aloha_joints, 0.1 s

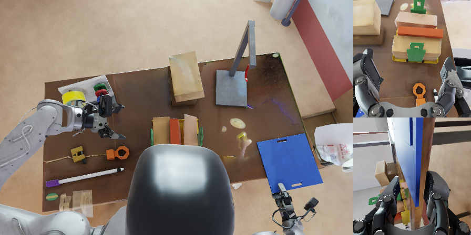R joints -123 -69 116 -82 26 -24 37, 259 -447 5, 94 16 -30, -29 -9 -95, 41. L joints 24 -10 -18 -104 27 -53 -3, 386 206 292, 18 -87 -46, -98 -21 0, 99. Camera 74 -3 1224, 35 2 -93, 10 -99 1
[0.411, -0.170, -0.311, -1.818, 0.471, -0.918, -0.056, 0.82, -2.149, -1.200, 2.022, -1.426, 0.456, -0.424, 0.638, 0.34]

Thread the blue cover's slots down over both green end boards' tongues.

[0.411, -0.170, -0.311, -1.818, 0.471, -0.918, -0.056, 0.83, -2.163, -1.203, 2.030, -1.457, 0.465, -0.406, 0.632, 0.00]
